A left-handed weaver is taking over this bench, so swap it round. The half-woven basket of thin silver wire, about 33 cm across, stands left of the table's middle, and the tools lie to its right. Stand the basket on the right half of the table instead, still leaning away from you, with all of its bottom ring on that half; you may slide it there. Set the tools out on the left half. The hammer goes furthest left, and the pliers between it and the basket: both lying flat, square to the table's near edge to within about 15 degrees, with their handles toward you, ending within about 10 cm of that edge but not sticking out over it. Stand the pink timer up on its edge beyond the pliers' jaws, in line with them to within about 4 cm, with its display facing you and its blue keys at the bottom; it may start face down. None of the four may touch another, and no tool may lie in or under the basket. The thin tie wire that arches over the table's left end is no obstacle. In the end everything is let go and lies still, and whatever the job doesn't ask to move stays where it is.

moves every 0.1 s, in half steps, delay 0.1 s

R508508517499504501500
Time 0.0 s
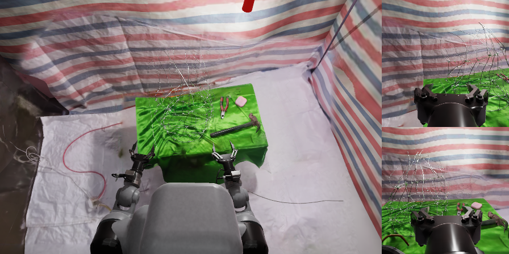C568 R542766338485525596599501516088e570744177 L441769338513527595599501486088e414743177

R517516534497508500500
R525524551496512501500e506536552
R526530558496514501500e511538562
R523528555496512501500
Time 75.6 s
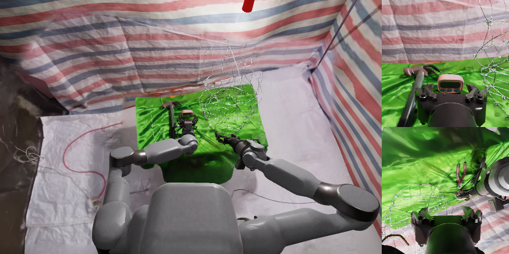C568 R545769350469570564406466491087e630675250 L495804396496553585600501504086e422732299

L509418446
L510424451e468498490
L510432459e476504487
L506450466
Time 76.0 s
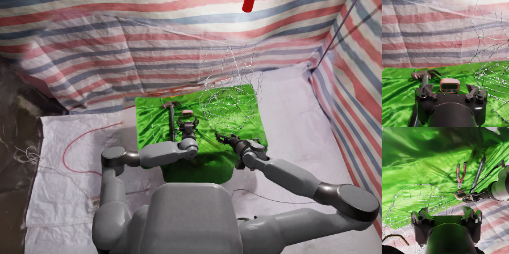C568 R545769350469570564406466491087e630675250 L496790386496552585600501504086e415730298

L505462473
L503478489
L501488499
L499494504
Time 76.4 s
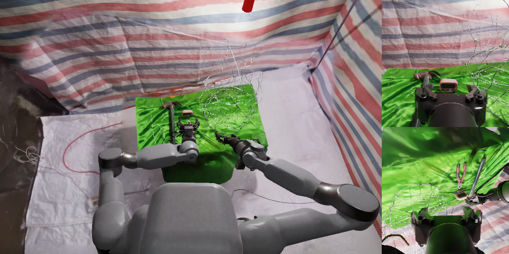C568 R545769350469570564406466491087e630675250 L497786382497553585600500503086e414730297

L499494504
L499494504
L499494504
L499494504
L499494504
L499496504
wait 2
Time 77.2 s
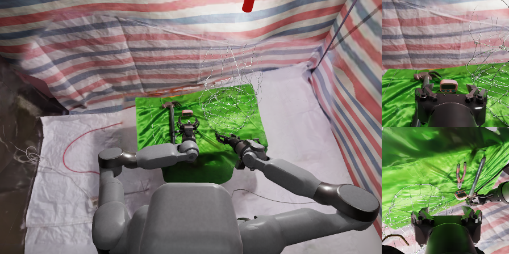C568 R545769350469570564406466491087e630675250 L497786382497552585600500503086e414730297

hold
hold
hold
hold
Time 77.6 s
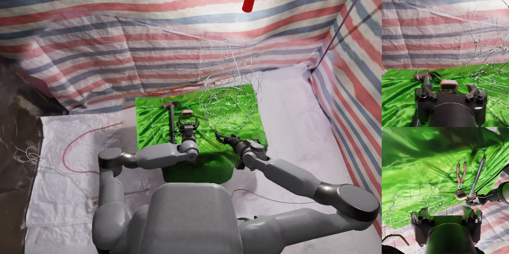C568 R545769350469570564406466491087e630675250 L496786382497552585600500503086e414730297

hold
hold
hold
hold
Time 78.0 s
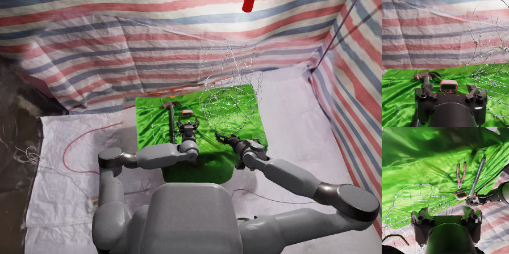C568 R545769350469570564406466491087e630675250 L496785382497552585600500503086e414730297

hold
hold
hold
hold
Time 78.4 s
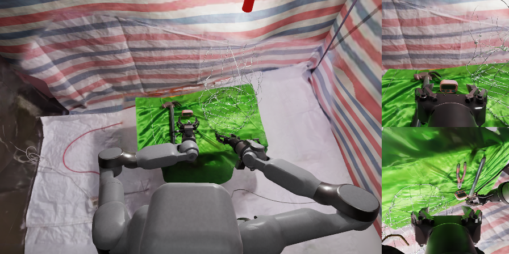C568 R545769350469570564406466491087e630675250 L496785382497552585600500503086e414730297

done
